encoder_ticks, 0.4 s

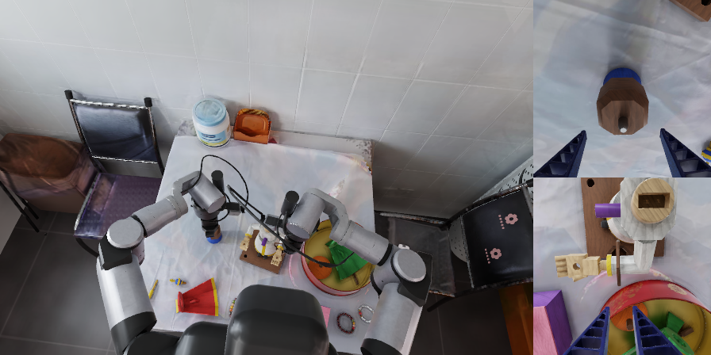R joints -80 -42 57 -95 -80 92 -97, 392 -68 199, 3 14 -99, 97 -25 0, 23. L joints -81 53 -79 -73 89 75 124, 449 224 114, 0 0 -100, -97 -26 0, 69. Camera 28 0 1264, 49 3 -87, 11 -99 2
1137,1566,2694,969,1137,3099,941,23,1131,2654,1148,1213,3055,2896,3462,69

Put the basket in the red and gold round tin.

1164,1587,2722,978,1177,3064,936,22,1131,2654,1148,1213,3055,2896,3462,70
